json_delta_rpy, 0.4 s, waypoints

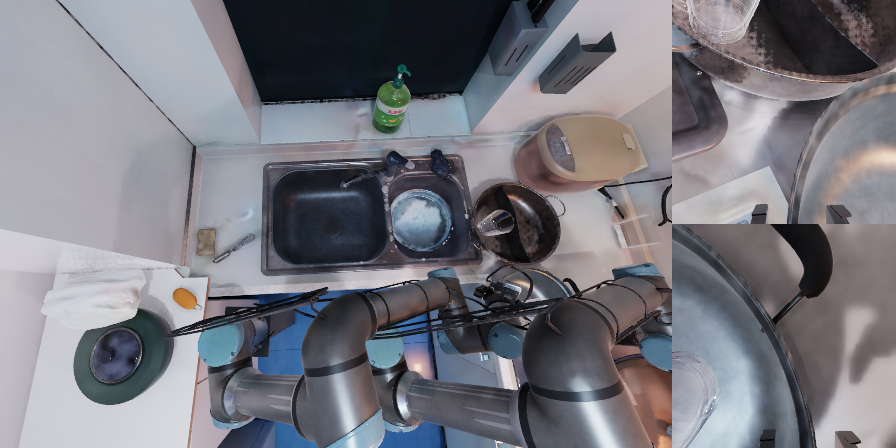R 25 -845 70, -6 26 -96, -41 -89 -22, 36. L 142 -620 75, 40 -44 -80, -40 -87 28, 36. Camera 112 -95 983, 27 1 -96, 1 -100 0

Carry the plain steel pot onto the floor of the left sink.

{"right": {"position": {"x": 1.2, "y": 0.6, "z": 7.1}, "rotation": {"roll": 0.1, "pitch": 0.1, "yaw": -0.1}, "grip": 0.00}, "left": {"position": {"x": 0.4, "y": 1.6, "z": 5.8}, "rotation": {"roll": 0.0, "pitch": 0.1, "yaw": -0.5}, "grip": 0.00}}
